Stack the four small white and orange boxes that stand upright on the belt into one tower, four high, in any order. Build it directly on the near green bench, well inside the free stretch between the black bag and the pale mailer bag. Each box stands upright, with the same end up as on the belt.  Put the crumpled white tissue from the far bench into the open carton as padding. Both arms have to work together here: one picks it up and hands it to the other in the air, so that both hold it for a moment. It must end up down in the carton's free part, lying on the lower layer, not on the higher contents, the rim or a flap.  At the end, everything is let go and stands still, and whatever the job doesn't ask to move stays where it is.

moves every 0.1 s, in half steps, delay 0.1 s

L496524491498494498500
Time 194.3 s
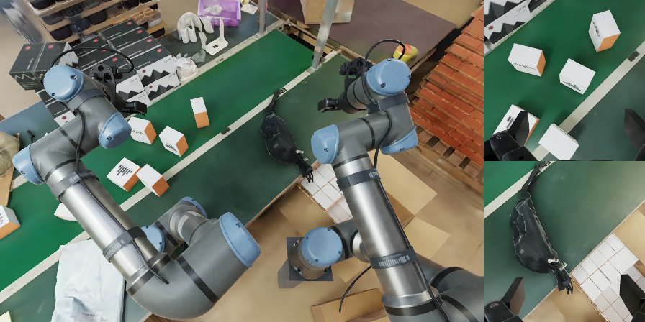C559 R577669394498588547600502500088 L410671395503588548600498498088

L494548483495490497500
L486592466482464492500
L485616458471444488500
L483634453462428484500
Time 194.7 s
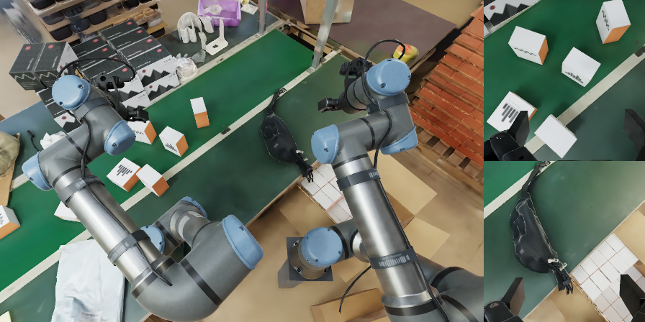C559 R577669394498588547600502500088 L408685390498592539598494518088

L484636454460428484500
L485638458460426484500
L487640460460424484500
L488640466466436485500
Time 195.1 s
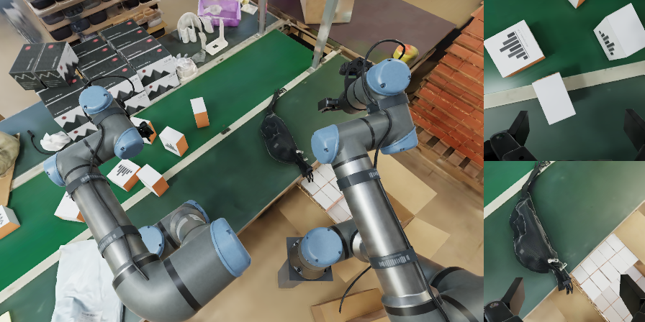C559 R577669394498588547600502500088 L405710382496599513578495562088

L492638471473448488500
L494608483486472493500
L496576491493488497500
L498534498
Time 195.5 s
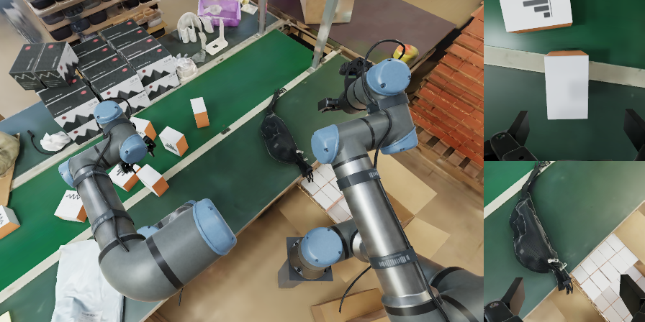C559 R577669394498588547600502500088 L404730378500600500561500579088

L500516500
hold
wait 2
L498518498
L495538497
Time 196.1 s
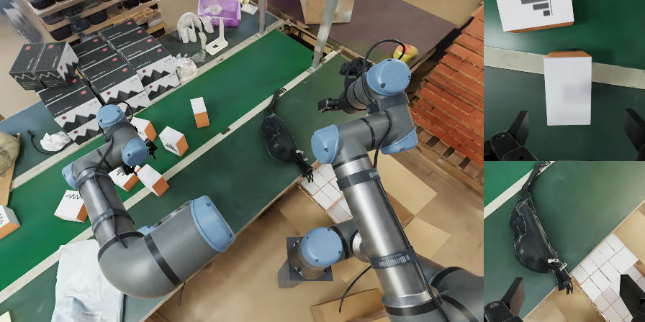C559 R577669394498588547600502500088 L404733378500600500562500579088

L493570495
L493588495
L495590495
L500578498
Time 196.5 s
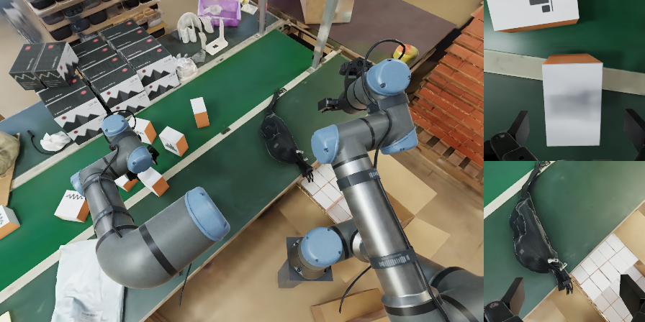C559 R577669394498588547600502500088 L403747377500600500562500579088

L500558500
L500548500
L500526500500498500460
L500512500500498500460
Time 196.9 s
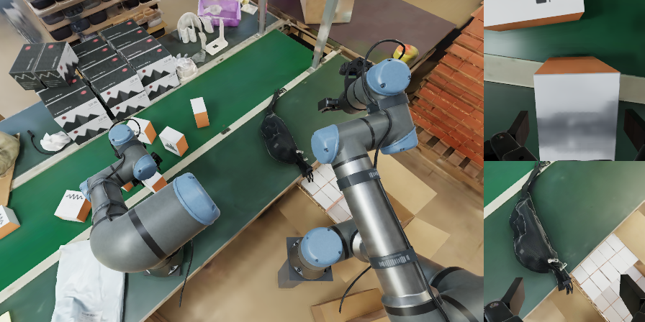C559 R577669394498588547600502500088 L403757377500600500562500579085

L500500500500498500460
L500500500500500500460
L500500500500500500460
L500500500500500500460
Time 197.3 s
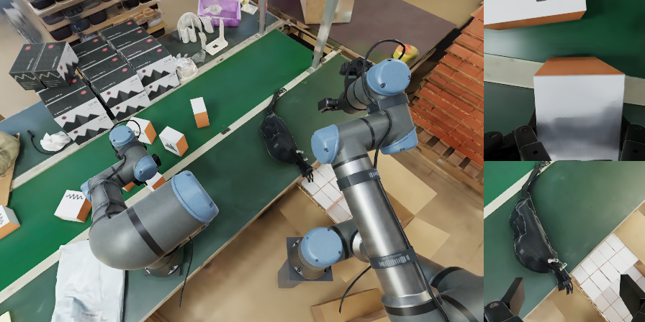C559 R577669394498588547600502500088 L403757377500600500561500579063

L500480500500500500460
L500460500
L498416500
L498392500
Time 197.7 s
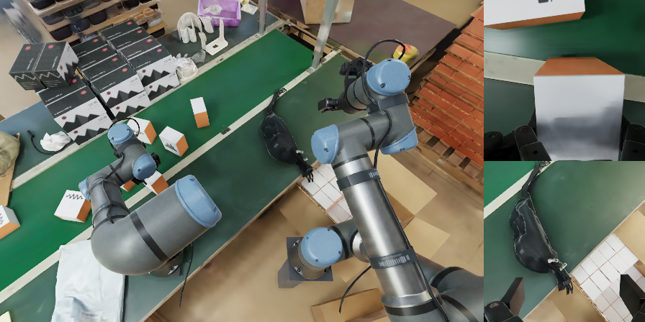C559 R577669394498588547600502500088 L403750377500600499561500579063

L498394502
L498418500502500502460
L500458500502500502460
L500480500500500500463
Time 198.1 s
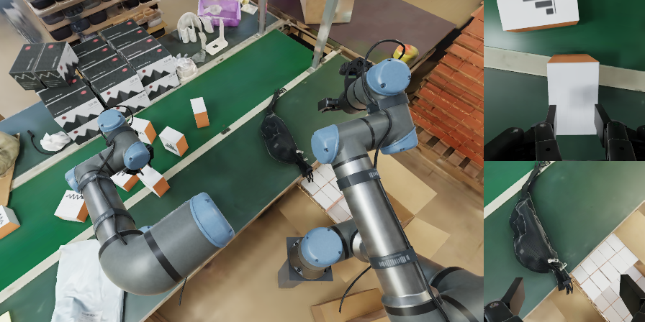C559 R577669394498588547600502500088 L403734377499600501561500579021

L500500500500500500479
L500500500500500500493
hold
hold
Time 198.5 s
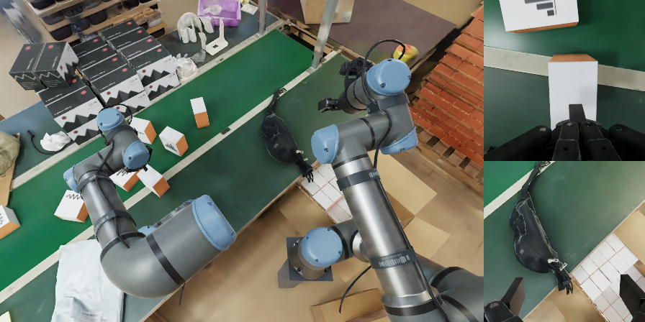C559 R577669394498588547600502500088 L403734377499600500561500579001

hold
L500500500500500500540
L500500500500500500540
L500500500500500500540
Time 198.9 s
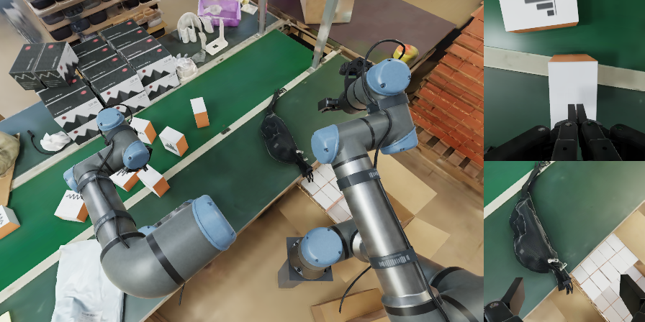C559 R577669394498588547600502500088 L403734377499600500561500579016

L500500500500500500540
L500500500500500500540
L500500500500500500540
L500500500500500500532
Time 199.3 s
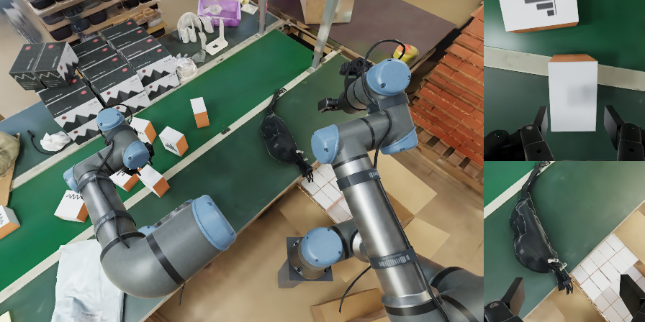C559 R577669394498588547600502500088 L403734377499600500561500579069

L500500500500500500519
L500500500500500500505
hold
hold
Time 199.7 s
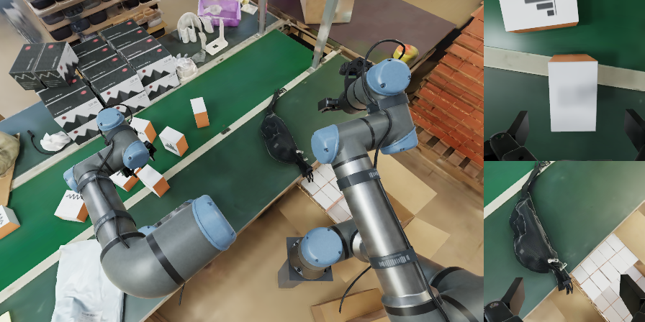C559 R577669394498588547600502500088 L403734377499600500561500579088

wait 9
L502516500
L504534499
L504564499
L503580497
L502582498
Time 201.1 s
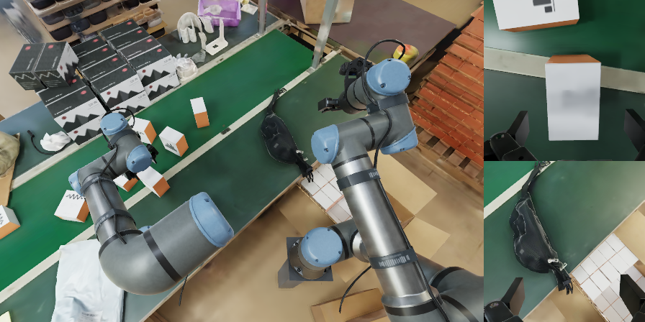C559 R577669394498588547600502500088 L404744377499600500561500579088

L502572500
L500556500
L500544500
L500524500500500500460
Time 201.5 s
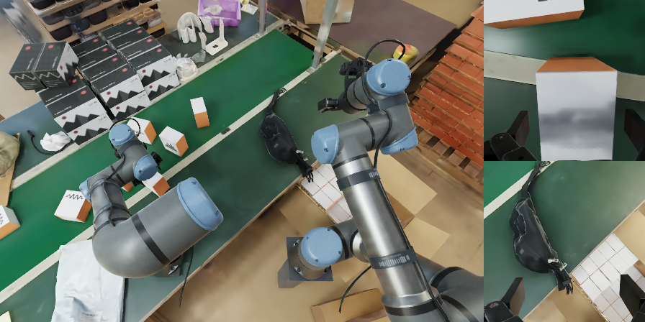C559 R577669394498588547600502500088 L404755377499600500561500579088

L500512500500500500460
L500502500500500500460
L500500500500500500460
L502496498500500500460
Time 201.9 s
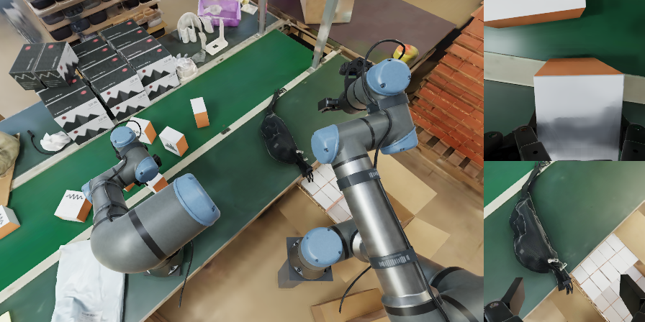C559 R577669394498588547600502500088 L404756376499600500561500579063

L500498500500500500460
L500476498500500500460
L500458500
L498416502
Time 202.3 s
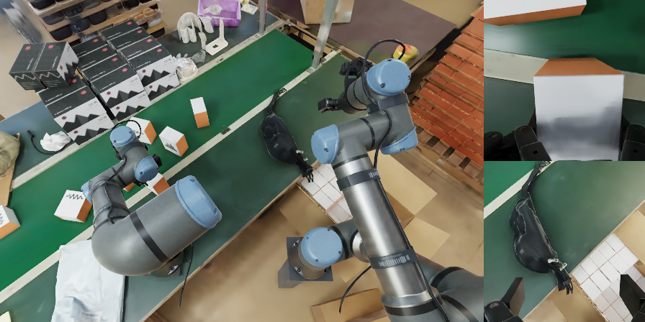C559 R577669394498588547600502500088 L404753376500600500561500579063

L500392502
L498394502
L500418500
L500458500
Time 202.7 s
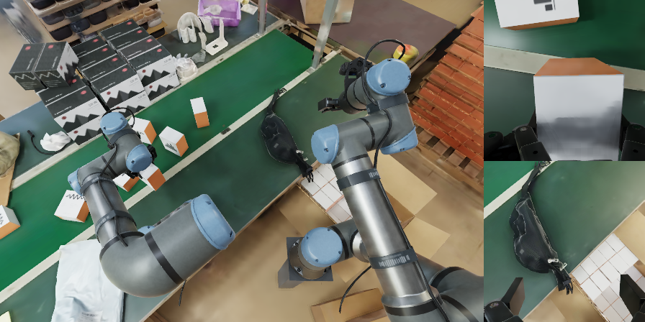C559 R577669394498588547600502500088 L404736376500600500561500579063

L498482500
hold
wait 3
L516486500
L535474500
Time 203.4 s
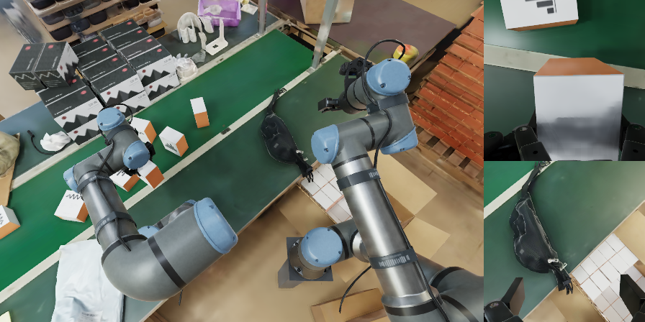C559 R577669394498588547600502500088 L404733376499600500561500579063

L582478502500508500490
L613492503500514500490
L642508503500520500490
L646516502500520500490
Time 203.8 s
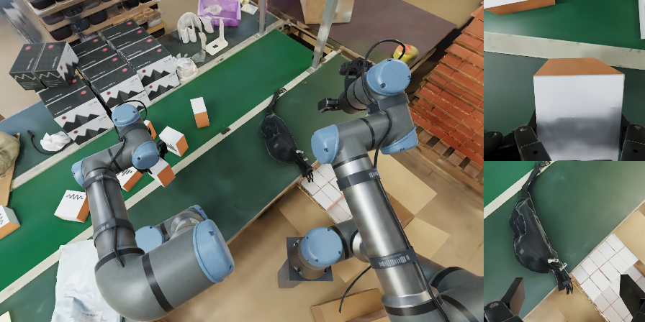C559 R577669394498588547600502500088 L423731377499600500567500575063

L648526502500520500490
L646532502500516500490
L638550502500508500490
L634562503
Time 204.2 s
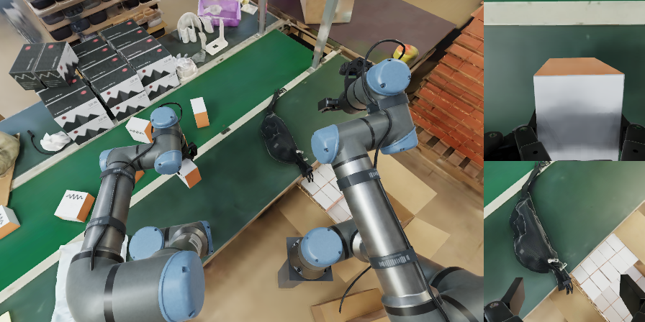C559 R577669394498588547600502500088 L449736378499600501574500567063

L603582502
L576592500
L534578498
L516556498
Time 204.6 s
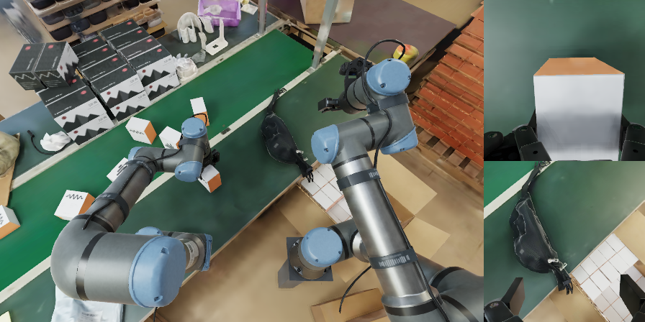C559 R577669394498588547600502500088 L465752378499600501574500567063

L500528500
L500520498
L500508500
L500508500
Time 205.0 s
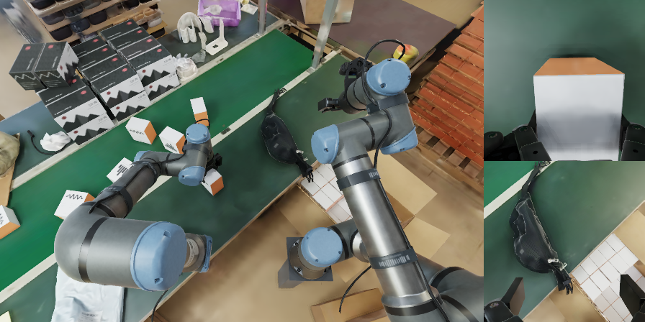C559 R577669394498588547600502500088 L465756378499600501574500567063

hold
hold
hold
hold
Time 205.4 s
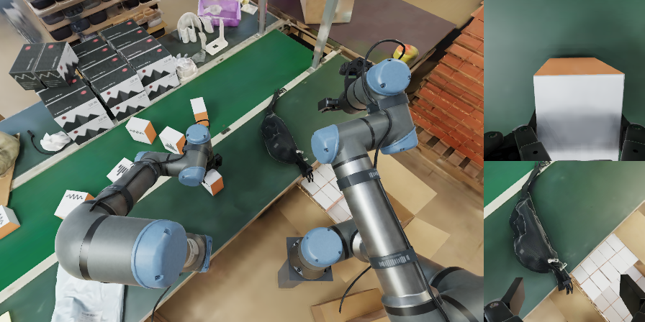C559 R577669394498588547600502500088 L465756378499600501574500567063

L500500498500500500525
L500498500500500500525
L500498500500500500525
L502498500500500500516
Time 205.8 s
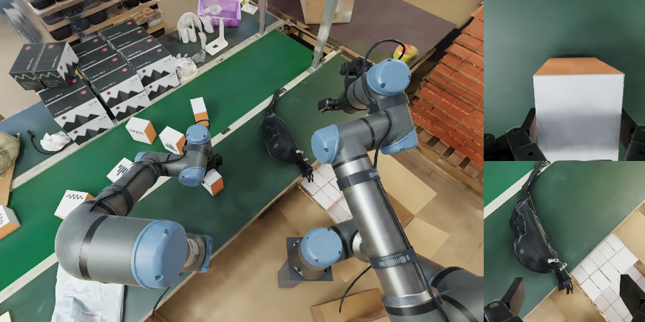C559 R577669394498588547600502500088 L465756378499600501574500567085

L502480500
L500462500
L495436507
L492426510
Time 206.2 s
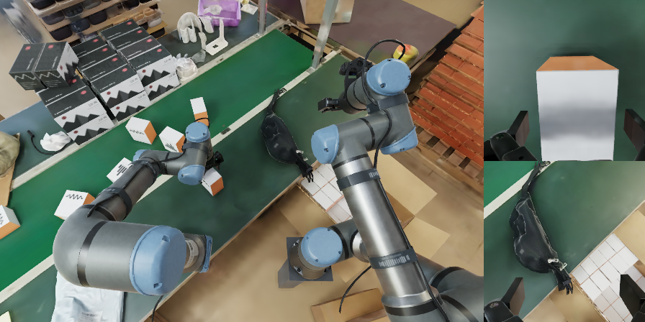C559 R577669394498588547600502500088 L465751378499600500574500567088

L464430543
L440442569
L415460597500496500500
L410468600500490500500
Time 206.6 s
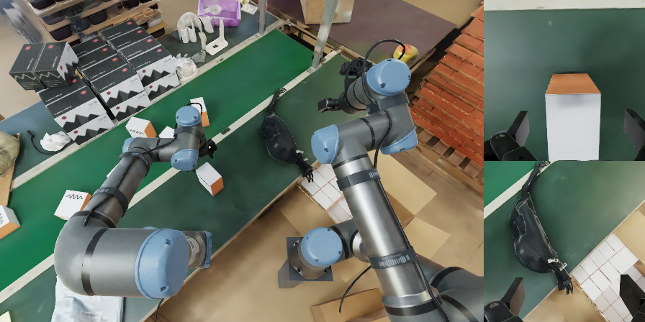C559 R577669394498588547600502500088 L455740389499600501574500568088

L405480607500480500500
L405484607500472500500
L405490607500468498500
L404490610500466500500
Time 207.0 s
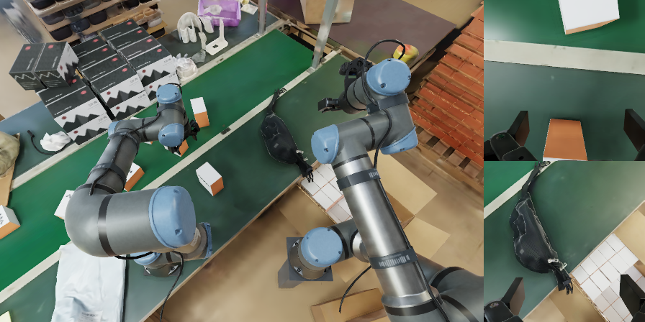C559 R577669394498588547600502500088 L438736408499600501562500578088

L410492602500474500500
L417494594498480500500
L438496569500492498500
L456498551
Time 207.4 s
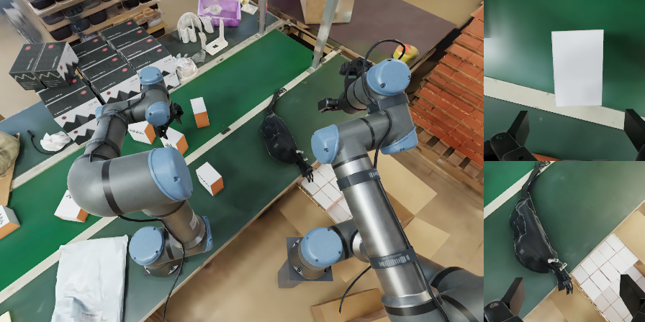C559 R577669394498588547600502500088 L422735426500600500551500586088

L480500523
L492500510
hold
hold
